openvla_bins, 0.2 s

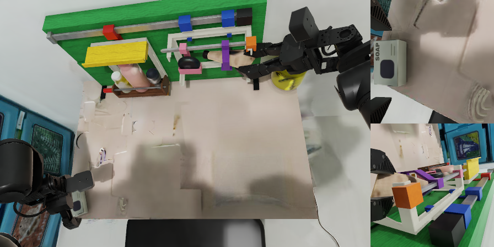R 158 -165 702, -71 -1 70, 28 -92 28, 36. L -367 271 864, -5 41 91, 32 87 -37, 107. Camera 829, -21 -32 -93

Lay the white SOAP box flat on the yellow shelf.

128 128 128 128 128 128 0 128 129 129 128 128 130 216
